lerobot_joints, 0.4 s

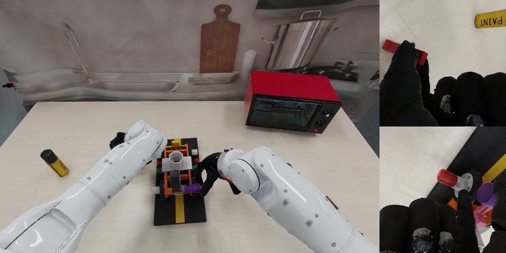R joints -71 -59 50 -104 -52 7 51, 394 -46 93, -46 47 -75, -88 -9 47, 35, tips -11 -131 195, -3 -180 191, -4 -127 90, 6 -125 86, 10 -127 69. L joints 52 -79 -47 -62 103 13 -75, 502 241 59, -49 27 -83, 74 63 -23, 3, tips -11 153 184, -12 157 173, -11 134 94, -1 132 79, 10 126 67. Camera 93 -15 699, 68 1 -73, 0 -100 -2
{"right_j1.pos": -71.2, "right_j2.pos": -59.0, "right_j3.pos": 50.3, "right_j4.pos": -103.5, "right_j5.pos": -51.6, "right_j6.pos": 7.5, "right_j7.pos": 51.1, "right_grip.pos": 39, "right_thumb_x.pos": -11.5, "right_thumb_y.pos": -130.7, "right_thumb_z.pos": 195.0, "right_index_x.pos": -3.2, "right_index_y.pos": -180.0, "right_index_z.pos": 191.1, "right_middle_x.pos": -3.7, "right_middle_y.pos": -127.0, "right_middle_z.pos": 90.3, "right_ring_x.pos": 6.4, "right_ring_y.pos": -125.2, "right_ring_z.pos": 85.7, "right_little_x.pos": 10.2, "right_little_y.pos": -126.8, "right_little_z.pos": 69.3, "left_j1.pos": 51.6, "left_j2.pos": -79.2, "left_j3.pos": -46.7, "left_j4.pos": -61.9, "left_j5.pos": 102.8, "left_j6.pos": 12.9, "left_j7.pos": -75.3, "left_grip.pos": 3, "left_thumb_x.pos": -10.6, "left_thumb_y.pos": 152.7, "left_thumb_z.pos": 183.8, "left_index_x.pos": -12.5, "left_index_y.pos": 157.0, "left_index_z.pos": 173.5, "left_middle_x.pos": -11.0, "left_middle_y.pos": 133.8, "left_middle_z.pos": 94.4, "left_ring_x.pos": -1.4, "left_ring_y.pos": 131.8, "left_ring_z.pos": 79.4, "left_little_x.pos": 9.8, "left_little_y.pos": 125.8, "left_little_z.pos": 67.1}

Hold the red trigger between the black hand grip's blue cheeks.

{"right_j1.pos": -71.2, "right_j2.pos": -59.0, "right_j3.pos": 50.3, "right_j4.pos": -103.5, "right_j5.pos": -51.6, "right_j6.pos": 7.5, "right_j7.pos": 51.1, "right_grip.pos": 42, "right_thumb_x.pos": -11.2, "right_thumb_y.pos": -130.5, "right_thumb_z.pos": 195.0, "right_index_x.pos": -2.8, "right_index_y.pos": -179.4, "right_index_z.pos": 190.8, "right_middle_x.pos": -3.8, "right_middle_y.pos": -127.0, "right_middle_z.pos": 90.2, "right_ring_x.pos": 6.4, "right_ring_y.pos": -125.2, "right_ring_z.pos": 85.7, "right_little_x.pos": 10.3, "right_little_y.pos": -126.7, "right_little_z.pos": 69.4, "left_j1.pos": 51.8, "left_j2.pos": -79.1, "left_j3.pos": -46.7, "left_j4.pos": -62.1, "left_j5.pos": 102.7, "left_j6.pos": 12.8, "left_j7.pos": -75.0, "left_grip.pos": 20, "left_thumb_x.pos": -17.6, "left_thumb_y.pos": 146.7, "left_thumb_z.pos": 187.0, "left_index_x.pos": -15.4, "left_index_y.pos": 162.5, "left_index_z.pos": 177.2, "left_middle_x.pos": -10.9, "left_middle_y.pos": 133.8, "left_middle_z.pos": 94.4, "left_ring_x.pos": -1.5, "left_ring_y.pos": 131.8, "left_ring_z.pos": 79.4, "left_little_x.pos": 9.8, "left_little_y.pos": 125.8, "left_little_z.pos": 67.1}
